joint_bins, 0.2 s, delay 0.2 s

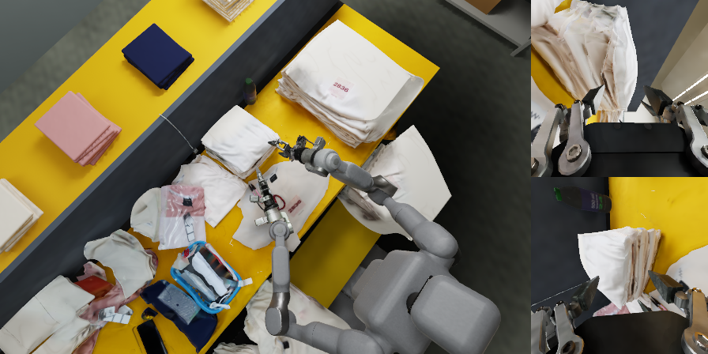R joints -19 69 14 91 117 9 75, 719 -188 176, 76 13 -64, -63 -12 -77, 88. L joints 12 -66 40 -80 -143 -21 6, 716 -64 146, 86 -50 0, 0 0 100, 71. Camera 497 142 1428, 13 -16 -98, -77 -63 0

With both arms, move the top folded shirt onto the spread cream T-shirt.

130 129 127 122 127 127 124 155 128 128 128 128 128 128 128 209
